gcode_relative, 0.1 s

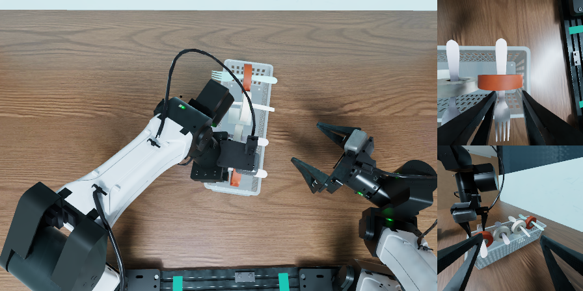R 270 -157 193, 62 78 -5, 78 -62 -3, 92. L 239 9 109, -12 -38 -92, -98 16 7, 41. Camera 54 25 792, 34 0 -94, 0 -100 0

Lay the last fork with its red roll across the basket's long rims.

T1 G91 G1 X0.0 Y0.0 Z0.0 A0.0 B0.0 C0.0 S92.1
T2 G91 G1 X4.8 Y7.8 Z5.9 A0.2 B-0.6 C1.1 S42.5
